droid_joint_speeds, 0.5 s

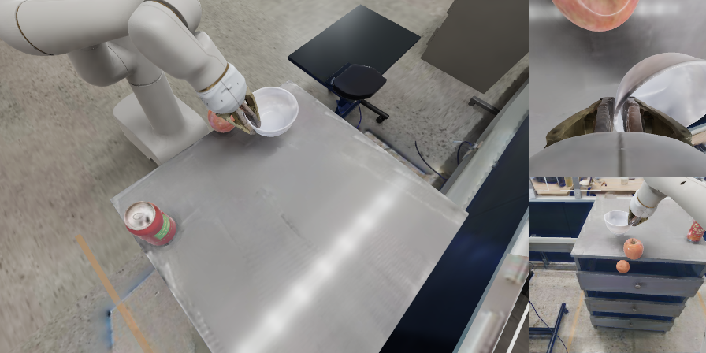R joints 6 26 25 52 -9 72 -147, 717 -63 88, 43 26 -86, 4 95 31, 4. Camera 975 -321 545, -30 35 -89, 75 67 1

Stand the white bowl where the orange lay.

[0.03, 0.00, 0.05, 0.10, -0.05, -0.09, 0.04, 1.00]
